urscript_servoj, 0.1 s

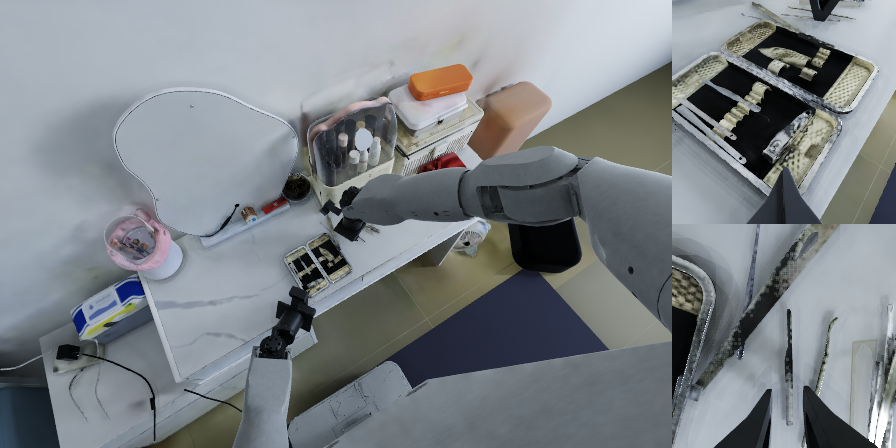R joints -47 -32 96 54 -79 -44 -4, 550 -232 17, 4 2 -100, 46 -89 0, 19. L joints -5 9 -28 -64 -6 -8 23, 442 -27 23, 54 -69 -49, -79 -62 0, 0. Torso joints -52. Base. Head -28 62. Camera 181 27 966, 40 -22 -89, -49 -87 0
servoj([-0.8276, -0.5513, 1.6796, 0.9469, -1.3728, -0.7676, -0.0773]) # right
rq_move(201) # right
servoj([-0.0817, 0.1625, -0.4804, -1.1211, -0.1022, -0.1314, 0.3954]) # left
rq_move(255) # left
set_torso([-0.052])
set_base([0.000, 0.000, 0.0000])
set_head([-0.4888, 1.0830])

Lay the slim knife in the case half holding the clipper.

servoj([-0.8276, -0.5434, 1.6816, 0.9342, -1.3696, -0.7628, -0.0690]) # right
rq_move(199) # right
set_base([0.000, 0.000, 0.0003])
